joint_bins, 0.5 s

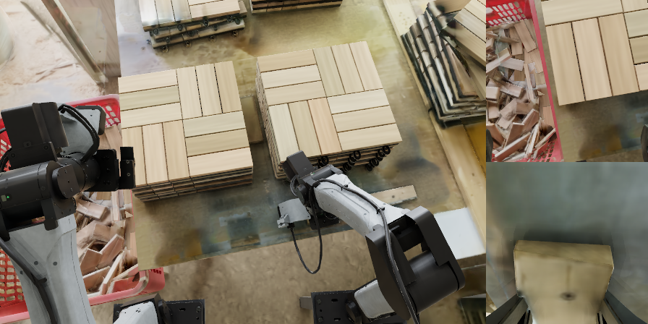R joints 24 97 48 -47 15 -75, 229 -177 390, 1 -28 -96, 99 16 -4, 45. L joints 12 77 98 -83 6 12, 275 271 696, 47 -1 -88, -3 -100 -1, 98. Camera 41 36 1294, 35 -2 -94, -6 -100 0

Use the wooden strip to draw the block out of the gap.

122 95 151 84 111 119 0 128 128 128 128 128 128 255
